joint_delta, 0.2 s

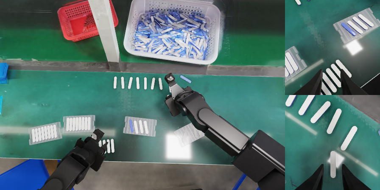R joints -51 17 67 -64 -56 -16 57, 575 -75 32, 36 19 -91, 44 -90 -1, 28. L joints 39 -51 -68 101 58 7 -37, 439 192 66, 48 -41 -77, -65 -76 0, 28. Camera 354 59 896, 28 -3 -96, -10 -99 0

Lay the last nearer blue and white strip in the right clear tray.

R499499507505505502501501 L500500500500500500500501
